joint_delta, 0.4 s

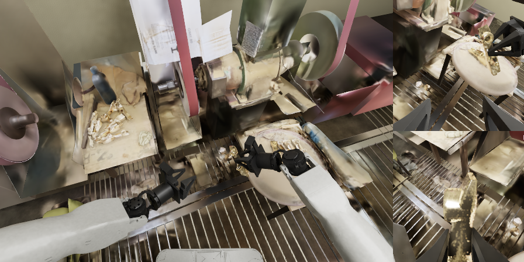R joints 6 -31 19 104 -6 -32 43, 477 -107 263, 35 70 -62, 85 -52 -11, 22. L joints 26 62 -83 -113 62 -18 -8, 405 89 288, 64 -71 -29, -64 -70 31, 55. Torso joints -447. Base. Camera 160 61 963, 54 0 -84, -1 -100 0

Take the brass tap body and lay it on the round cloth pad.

R451384541481555517588478 L500500500501501500500501 B500500500
